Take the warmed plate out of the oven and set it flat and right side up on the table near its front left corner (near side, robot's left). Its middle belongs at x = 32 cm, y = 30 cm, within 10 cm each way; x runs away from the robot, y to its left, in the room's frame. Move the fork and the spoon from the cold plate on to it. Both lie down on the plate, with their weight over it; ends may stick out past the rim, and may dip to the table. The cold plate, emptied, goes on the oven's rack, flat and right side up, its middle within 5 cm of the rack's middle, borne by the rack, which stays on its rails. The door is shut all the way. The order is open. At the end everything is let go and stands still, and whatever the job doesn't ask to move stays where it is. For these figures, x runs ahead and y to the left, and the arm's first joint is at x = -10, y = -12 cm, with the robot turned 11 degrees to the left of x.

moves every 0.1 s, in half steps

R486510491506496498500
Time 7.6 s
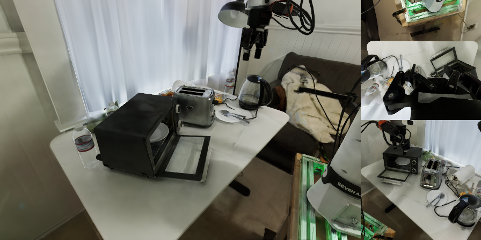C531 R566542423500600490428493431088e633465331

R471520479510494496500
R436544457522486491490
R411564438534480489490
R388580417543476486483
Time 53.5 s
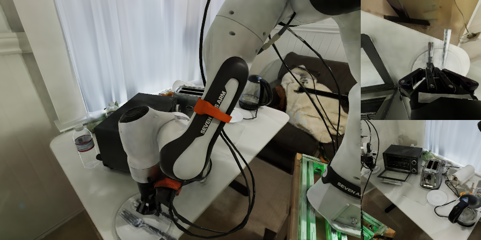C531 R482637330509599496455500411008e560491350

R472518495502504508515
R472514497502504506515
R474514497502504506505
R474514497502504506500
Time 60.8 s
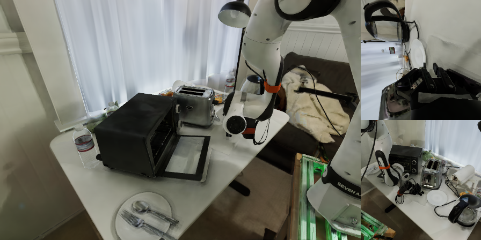C531 R568635460519552583488585449028e576490376

R500496498
R500496498
R500496498
R500496498
R500496498
R500496498
R500496498
R500496498
R500496498
R500496498
R500496498
R500498496
R502498496
R502500496
R504500496
R502500496
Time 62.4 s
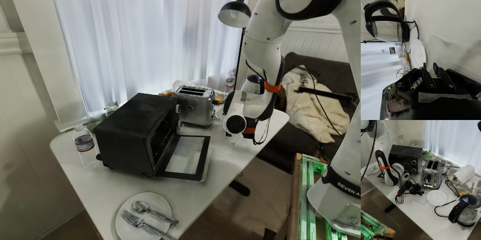C531 R568635460519552583488585449028e576489376

hold
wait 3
R504506512
R509514524
R512520538
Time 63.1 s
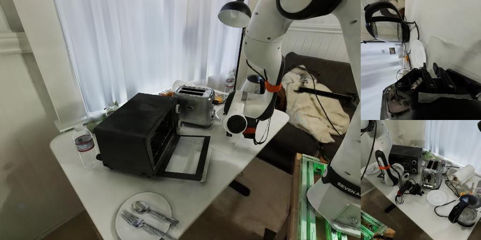C531 R569634461519552583488585449028e577489377

R512524552
R508526554
R504528550
R500532540
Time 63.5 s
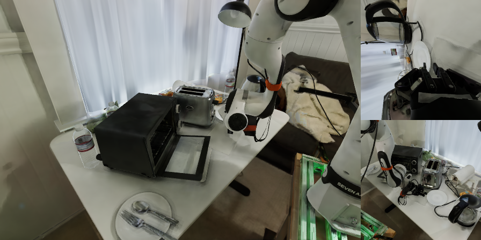C531 R571634466520551584488586451028e578490379

R497534534
R495534532
R497532532
R499530534
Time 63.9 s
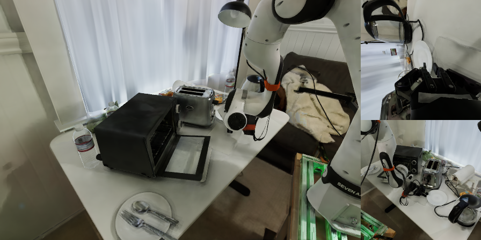C531 R572635469519550584488586451028e578492381

R501528536
R499528530
R499526522
R497526516
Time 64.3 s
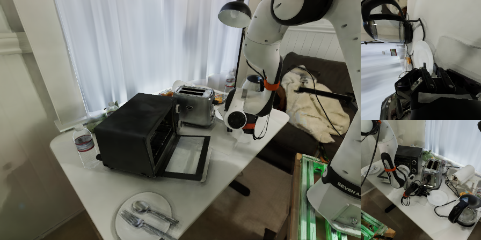C531 R572635472519550584487586451028e578492382

R497526514
R496526512
R496526512
R496522512
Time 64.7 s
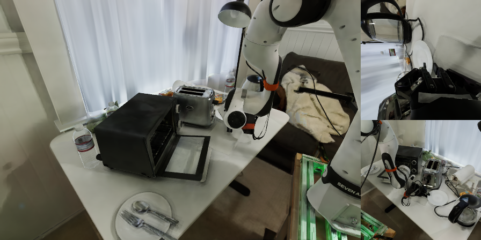C531 R572637472519552583487586450028e578493383

R496516510
R494510504
R496510496
R498510492
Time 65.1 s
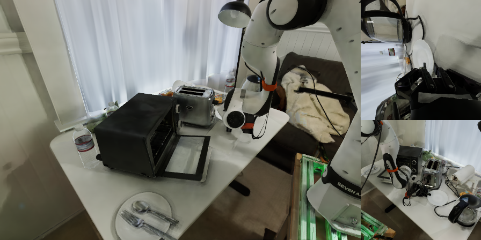C531 R572637474519551584488586450028e577495383

R498510492
R498510492
R498510492
R498510492
R498512490
R498512490498498500483
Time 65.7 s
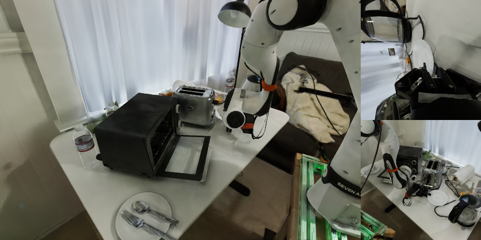C531 R572637474519551584488586450027e576495383

R498514490498498500483
R498512490498500500475
R498502496500500500486
R500498498500502502490
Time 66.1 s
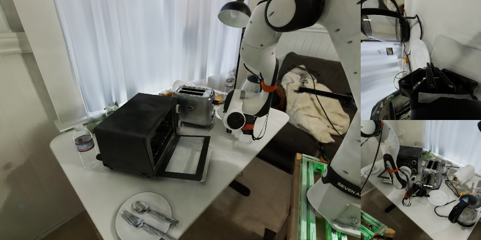C531 R572639473519553583489585449006e576495384

R500498498502502500494
R500498498502502500495
R500498498502502500495
hold
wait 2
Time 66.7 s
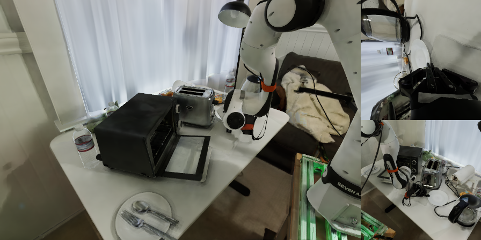C531 R571639473519552583489585449006e576495384

hold
R504480498504500500495
R506464498508500500495
R510434498514500497495
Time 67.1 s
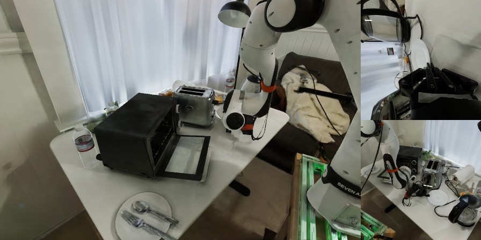C531 R571638474519551584489586450006e576495383

R514406493518500497495
R533390467520510495495
R553382438520520495496
R572388395520532493496
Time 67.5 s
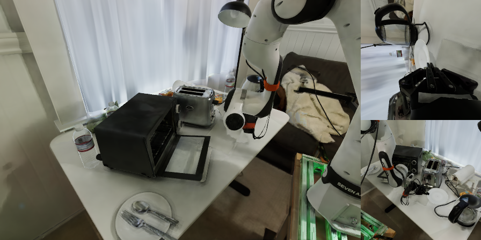C531 R575629470526543587487590459005e577490378

R582400360518538491496
R549414336514522491496
R511424323510504494496
R465434329506482496496
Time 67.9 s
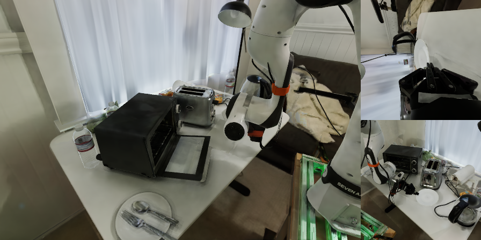C531 R579622448537537585486593465005e578483368

R435438339506468500496
R416442351506456502496
R404446358506452502496
R400450364504448504496
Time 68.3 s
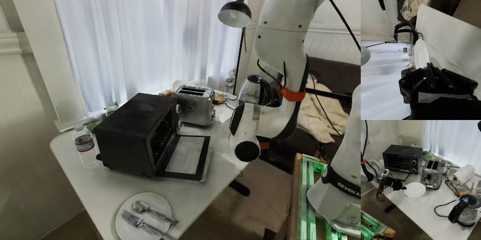C531 R565619424518537591495593463005e578478356

R396452366504448504496
R394452368504448504496
R393452370506446504496
R389454378506444504496
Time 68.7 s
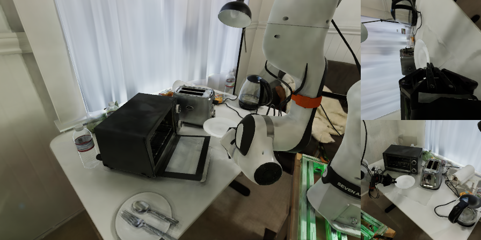C531 R547618403492538592505592462005e579476347

R383454385506440506496
R374454407508432506496
R363454426508426506496
R362456456510426506496
